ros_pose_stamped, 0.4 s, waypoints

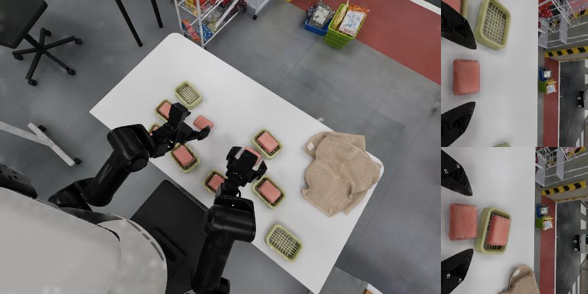R 497 -87 69, 78 6 -62, 7 -100 0, 92. L 486 170 70, 79 2 -61, 2 -100 -1, 92. Camera 263 -115 839, 22 18 -96, 62 -79 -1
right_pose: {position: {x: 0.4972, y: -0.0866, z: 0.0688}, orientation: {x: -0.899, y: -0.031, z: -0.436, w: 0.018}}
right_gripper: {position: 0.0924}
left_pose: {position: {x: 0.4858, y: 0.1701, z: 0.0703}, orientation: {x: -0.898, y: -0.005, z: -0.440, w: 0.008}}
left_gripper: {position: 0.0924}

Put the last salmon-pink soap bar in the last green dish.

right_pose: {position: {x: 0.4993, y: -0.0855, z: 0.0218}, orientation: {x: -0.899, y: -0.021, z: -0.437, w: 0.010}}
left_pose: {position: {x: 0.4884, y: 0.1663, z: 0.0224}, orientation: {x: -0.898, y: -0.019, z: -0.440, w: 0.008}}
